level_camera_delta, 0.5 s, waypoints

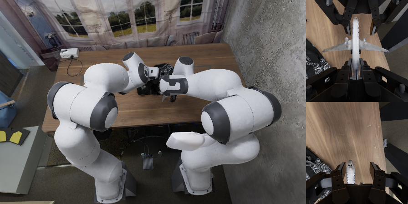R 108 963 607, -13 99 0, -16 -2 -99, 47. L 20 944 634, 47 88 -6, -16 2 -99, 14. Camera 1129, -1 86 51, 100 1 0

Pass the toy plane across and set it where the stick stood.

R498491508503500501501 L499510496499501501486
